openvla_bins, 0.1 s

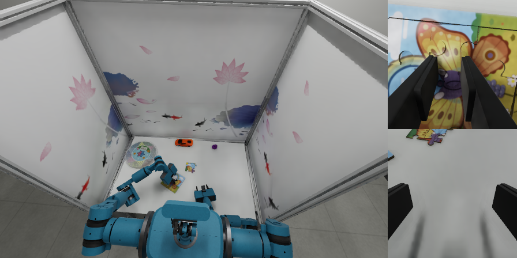R 62 457 1234, -14 -18 97, 99 -12 12, 72. L -158 433 1305, 33 73 60, -45 68 -58, 21. Camera 1294, 1 -65 -76

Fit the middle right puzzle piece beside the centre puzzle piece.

128 128 128 128 128 128 255 126 128 127 127 128 129 156
